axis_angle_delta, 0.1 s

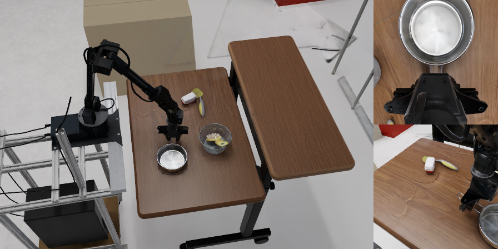R 258 -86 33, 0 0 -100, -98 21 0, 19. Camera 166 -815 1091, 11 59 -80, 98 -19 0

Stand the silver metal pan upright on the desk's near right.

position: 0.1 0.0 -0.1; rotation: -0.09 -0.11 0.99 0.6; gripper: 3.2
